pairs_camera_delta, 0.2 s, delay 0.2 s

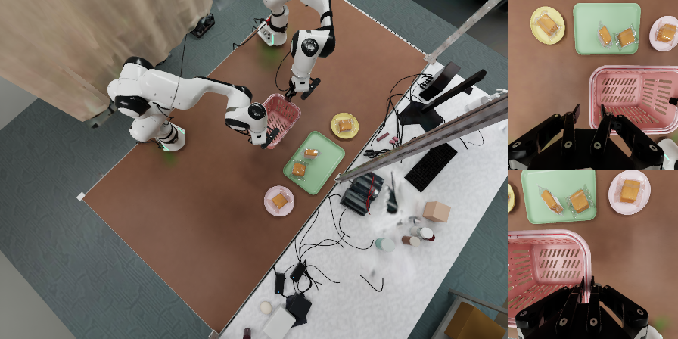R 21 -177 1201, 4 17 99, -63 77 -11, 15. L 201 -391 1180, -4 25 97, -64 74 -22, 50. Camera 1405, 0 -21 -98

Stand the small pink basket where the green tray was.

R: position x=+5 y=-1 z=-3 rotation rx=-0.1 ry=-0.1 rz=+0.4 grip=-15 | L: position x=+0 y=+0 z=+0 rotation rx=-0.1 ry=+0.0 rz=+0.1 grip=-1
